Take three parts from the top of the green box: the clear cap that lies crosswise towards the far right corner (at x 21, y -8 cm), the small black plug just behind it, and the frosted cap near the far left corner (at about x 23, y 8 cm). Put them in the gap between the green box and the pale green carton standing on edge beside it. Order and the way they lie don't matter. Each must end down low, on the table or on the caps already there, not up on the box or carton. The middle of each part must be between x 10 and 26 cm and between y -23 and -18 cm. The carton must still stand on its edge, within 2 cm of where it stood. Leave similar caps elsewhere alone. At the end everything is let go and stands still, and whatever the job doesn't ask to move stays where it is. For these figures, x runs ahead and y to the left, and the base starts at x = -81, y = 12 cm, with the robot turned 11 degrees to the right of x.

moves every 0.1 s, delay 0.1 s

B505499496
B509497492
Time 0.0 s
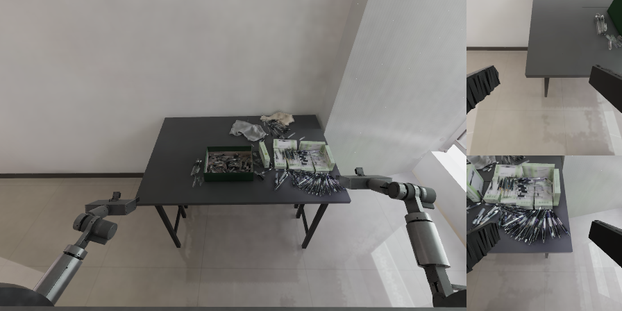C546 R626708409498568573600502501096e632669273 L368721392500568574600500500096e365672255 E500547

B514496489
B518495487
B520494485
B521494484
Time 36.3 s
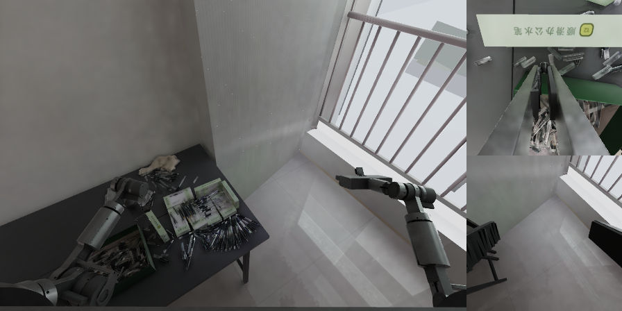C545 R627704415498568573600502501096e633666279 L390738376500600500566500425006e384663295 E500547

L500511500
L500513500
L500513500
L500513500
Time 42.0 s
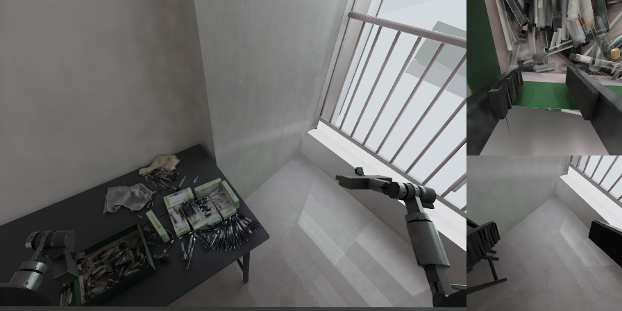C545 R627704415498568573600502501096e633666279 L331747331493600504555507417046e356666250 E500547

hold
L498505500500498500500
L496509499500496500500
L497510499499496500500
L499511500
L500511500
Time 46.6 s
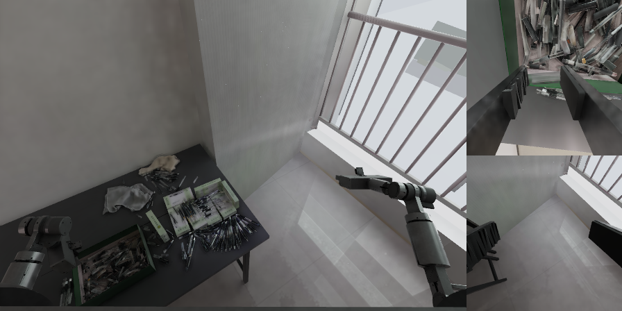C545 R627704415498568573600502501096e633666280 L335730334493600503558506419033e357667254 E500547

hold
hold
hold
L507504506500499499500e504501505
L525513522500497498500e516504520
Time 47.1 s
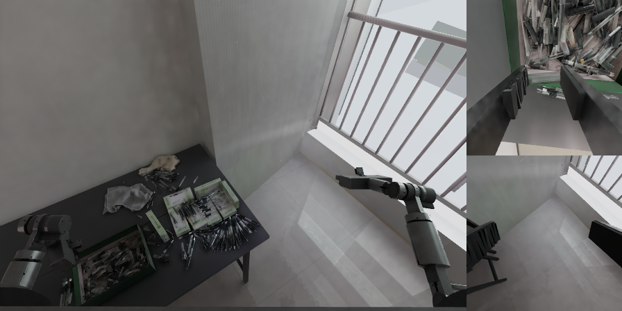C545 R627704415498568573600502501096e633666280 L336729335493600503559506419033e359667257 E500547

L548520542499495497500e531505540
L566519558499495496500e541502556
L576511569500496497500e547496563
L577502571501497499500e547489564
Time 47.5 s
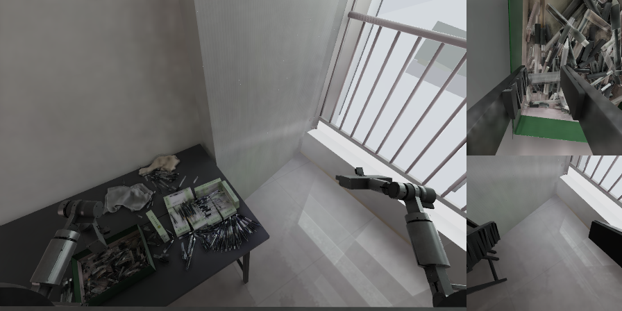C545 R627704415498568573600502501096e633666279 L358737355497600501565503424033e371668274 E500547

L571493567e542484558
L555488553502500501500e533483546
L533489533e520488526
L513496511e507496509
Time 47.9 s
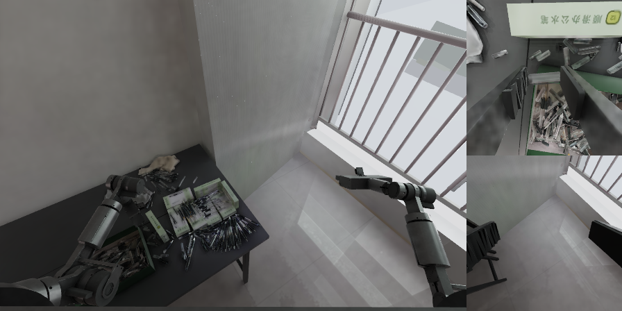C545 R628704415498568573600502501096e633666279 L385734380497600503566505425033e387662296 E500547

L502499502
hold
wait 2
L499506499
L499512499
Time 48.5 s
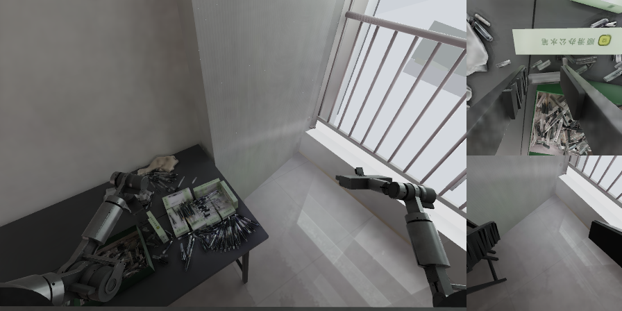C545 R627704415498568573600502501096e633666279 L387734382497600504566505425033e389661298 E500547

L499514499
L499514499500499500500
L499508499
L499508500
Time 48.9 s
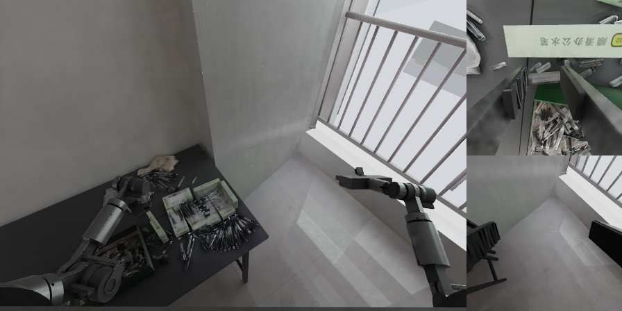C545 R627704415498568573600502501096e633666279 L387739382497600504567505426033e388661298 E500547

L500512500
L500513499
L499513500
L499511500
